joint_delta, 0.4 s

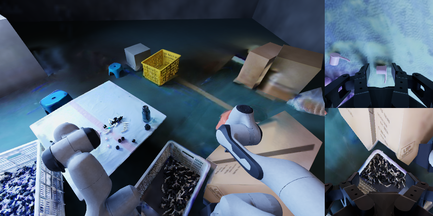R joints 1 -42 1 -154 -1 112 44, 326 -299 311, 0 -3 -100, -100 -5 0, 85. L joints 35 36 7 -111 -8 146 149, 457 720 22, 0 -1 -100, -55 84 -1, 41. Camera -89 80 1114, 67 -1 -74, -2 -100 -1

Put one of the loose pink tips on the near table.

L520505480507529503475499
